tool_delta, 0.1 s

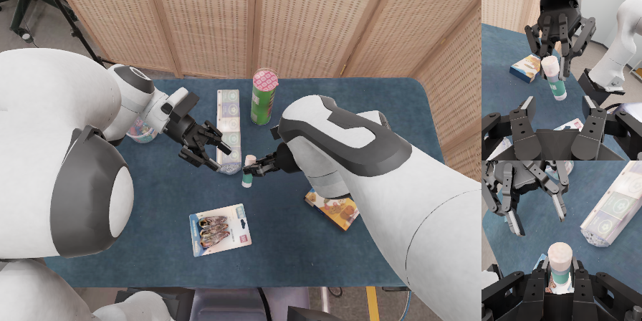R 25 671 254, -68 73 6, 61 52 60, 24. L -57 670 280, 78 36 -51, -36 -40 -84, 58. Camera 862, -1 93 38, 100 1 0

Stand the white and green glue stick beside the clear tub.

R511490502501499481476 L500500500500500500499
